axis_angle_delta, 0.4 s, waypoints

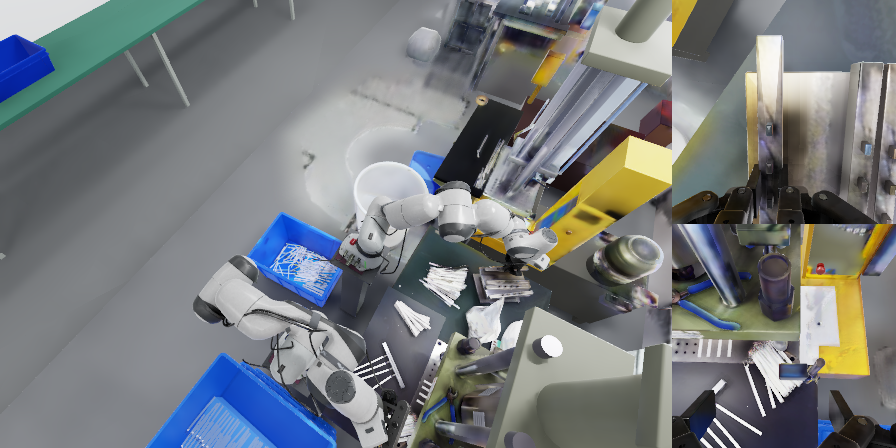R 348 -333 461, 48 0 -88, 2 -100 1, 88. L 608 545 129, -1 0 -100, 54 -84 0, 16. Camera 191 -369 1555, -26 43 -87, 86 51 0

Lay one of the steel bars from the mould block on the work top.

left position: -0.3 -0.1 4.8; rotation: 0.79 -0.28 0.54 0.3; gripper: 0.0
